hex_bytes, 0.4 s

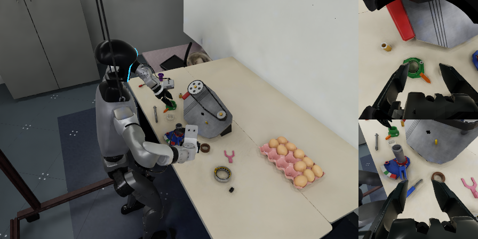R 48 786 713, 9 58 81, 99 1 -12, 47. L -43 808 1027, 64 77 0, 5 -5 -100, 64. Camera 863, 0 67 74, 100 0 0

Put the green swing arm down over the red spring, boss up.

80080080080080080068978074380E8797D87C0341
